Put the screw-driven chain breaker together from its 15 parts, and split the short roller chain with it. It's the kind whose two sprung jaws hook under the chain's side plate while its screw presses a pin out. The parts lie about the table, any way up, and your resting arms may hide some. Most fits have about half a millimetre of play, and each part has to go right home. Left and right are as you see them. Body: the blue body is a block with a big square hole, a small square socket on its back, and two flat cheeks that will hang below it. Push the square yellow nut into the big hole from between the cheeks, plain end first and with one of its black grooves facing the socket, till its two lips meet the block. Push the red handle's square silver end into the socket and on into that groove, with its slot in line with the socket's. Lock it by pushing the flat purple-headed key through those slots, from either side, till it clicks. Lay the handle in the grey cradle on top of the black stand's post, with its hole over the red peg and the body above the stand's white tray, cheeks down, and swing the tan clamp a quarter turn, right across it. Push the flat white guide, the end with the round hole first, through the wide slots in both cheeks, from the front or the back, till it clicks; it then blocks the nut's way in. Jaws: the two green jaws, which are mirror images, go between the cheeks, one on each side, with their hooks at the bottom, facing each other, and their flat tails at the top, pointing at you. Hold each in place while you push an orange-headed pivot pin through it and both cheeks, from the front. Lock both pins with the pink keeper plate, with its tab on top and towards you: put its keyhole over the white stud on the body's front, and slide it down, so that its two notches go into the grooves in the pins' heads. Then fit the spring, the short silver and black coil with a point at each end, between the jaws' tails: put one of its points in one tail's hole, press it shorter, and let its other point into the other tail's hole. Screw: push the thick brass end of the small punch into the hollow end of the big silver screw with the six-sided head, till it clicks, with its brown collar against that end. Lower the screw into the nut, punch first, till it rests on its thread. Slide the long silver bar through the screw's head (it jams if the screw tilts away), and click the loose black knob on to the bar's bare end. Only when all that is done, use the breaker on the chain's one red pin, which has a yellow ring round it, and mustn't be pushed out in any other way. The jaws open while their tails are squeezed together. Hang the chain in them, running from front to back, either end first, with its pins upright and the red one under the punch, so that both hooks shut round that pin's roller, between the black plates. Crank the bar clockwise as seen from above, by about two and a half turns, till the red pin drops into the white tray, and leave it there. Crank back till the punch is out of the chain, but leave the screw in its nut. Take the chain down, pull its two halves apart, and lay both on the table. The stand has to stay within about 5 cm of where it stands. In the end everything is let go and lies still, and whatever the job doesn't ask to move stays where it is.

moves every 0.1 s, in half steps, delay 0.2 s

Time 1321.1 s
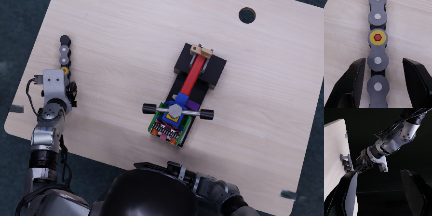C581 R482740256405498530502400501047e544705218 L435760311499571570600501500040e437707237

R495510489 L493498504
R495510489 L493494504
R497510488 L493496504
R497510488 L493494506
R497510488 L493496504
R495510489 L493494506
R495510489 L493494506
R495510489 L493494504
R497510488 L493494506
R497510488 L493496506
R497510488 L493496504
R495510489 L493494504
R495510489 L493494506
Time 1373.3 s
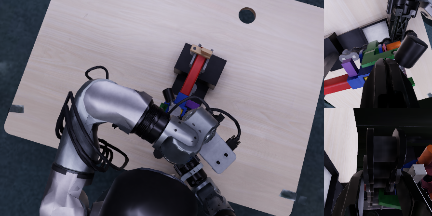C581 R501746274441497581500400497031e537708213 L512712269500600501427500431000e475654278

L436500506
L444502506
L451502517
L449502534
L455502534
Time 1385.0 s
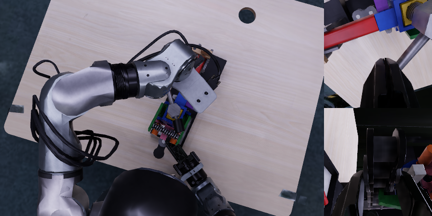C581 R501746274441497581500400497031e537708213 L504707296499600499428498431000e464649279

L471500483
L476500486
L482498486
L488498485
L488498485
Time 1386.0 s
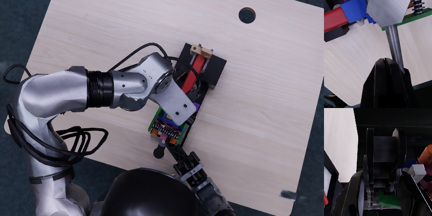C581 R501746274441497581500400497031e537708213 L495707291499600500427499432000e455647278

hold
hold
hold
hold
hold
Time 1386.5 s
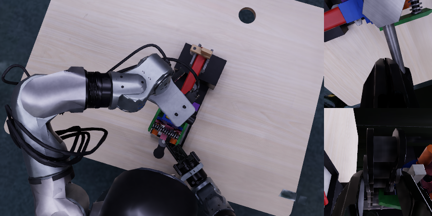C581 R501746274441497581500400497031e537708213 L495707291499600500427499432000e454647278

hold
hold
L506484509
L512470515
L513446509502508501500
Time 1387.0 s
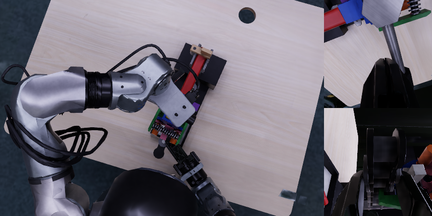C581 R501746274441497581500400497031e537708213 L495707291499600500427499432000e454646278

L509430496504518501500
L506436482509532502500
L504452474511540501500
L504472468511546503540
L505480470511546503540
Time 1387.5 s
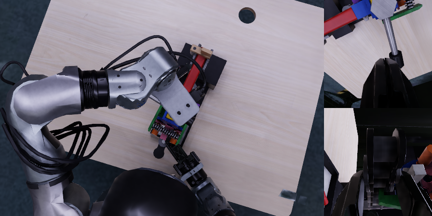C581 R501746274441497581500400497031e537708213 L497695290498600503420501440000e454641275

L505490470511546503540
L505494470513546503540
L505502470513546501538
L505508472513546501523
L505516472513546501507e499490494
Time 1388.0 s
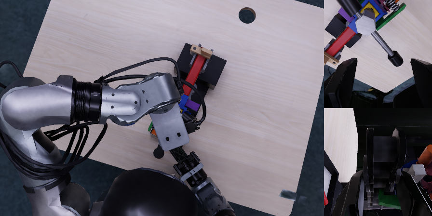C581 R501746274441497581500400497031e537708213 L497691283499599512405502469066e452638273

L507522471513548503500e503492495
L503534470511546503500
L503542470511546503500
L502550468511546503500
L503556470511544503500
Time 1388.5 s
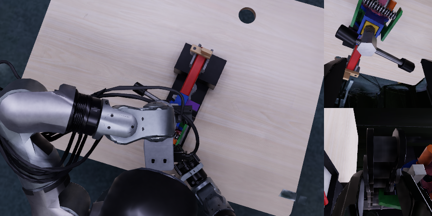C581 R501746274441497581500400497031e537708213 L498695277504598520400504503081e452637272

L501540481507530502500
L501536487507522502500
L501534489504518501500
L499538488505518503500
L499532490504516501500
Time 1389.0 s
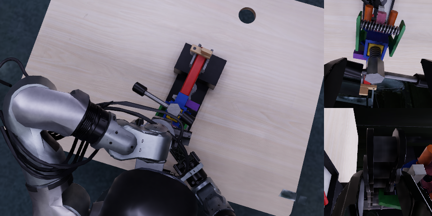C581 R501746274441497581500400497031e537708213 L499704272509597525404501529081e455638274

L499524494504512501500
L499520496502510501500
L499520494502508501500
L498522492500508502500
L499520494502508501500
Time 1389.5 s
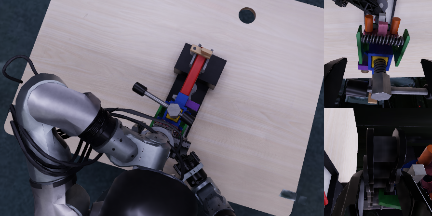C581 R501746274441497581500400497031e537708213 L500709270511596527408500538081e459640276

L499520494500508502500
L499516496500508502500
L497512497
L497508497
L497506497
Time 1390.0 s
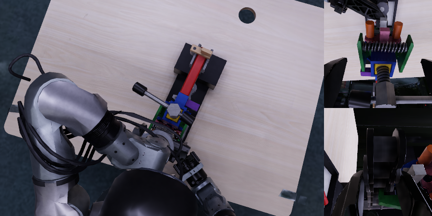C581 R501746274441497581500400497031e537708213 L500712269512595527409499542081e461642276

L497506497
L497506497
L497506497
L497506497
L497506497
L498504499
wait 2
